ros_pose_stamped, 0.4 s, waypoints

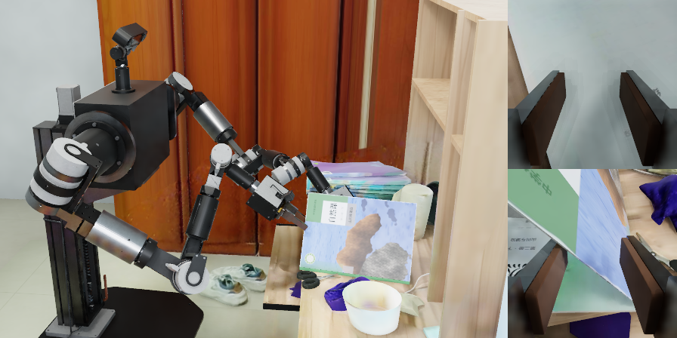R 636 -145 121, 84 -9 -54, -11 -99 0, 29. L 796 -38 28, 62 -36 -69, -50 -87 0, 30. Base. Camera 768 -1684 843, -17 92 -34, 98 18 0
right_pose: {position: {x: 0.6363, y: -0.1445, z: 0.1208}, orientation: {x: 0.875, y: -0.049, z: 0.480, w: 0.027}}
right_gripper: {position: 0.0289}
left_pose: {position: {x: 0.7957, y: -0.0381, z: 0.0278}, orientation: {x: 0.889, y: -0.238, z: 0.378, w: 0.103}}
left_gripper: {position: 0.0303}
base: {forward: 0.0000, left: 0.0000, turn_left: 0.000}

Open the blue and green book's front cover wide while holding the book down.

right_pose: {position: {x: 0.6351, y: -0.1613, z: 0.1308}, orientation: {x: 0.875, y: -0.051, z: 0.480, w: 0.032}}
right_gripper: {position: 0.0194}
left_pose: {position: {x: 0.7957, y: -0.0380, z: 0.0278}, orientation: {x: 0.890, y: -0.236, z: 0.376, w: 0.103}}
left_gripper: {position: 0.0304}
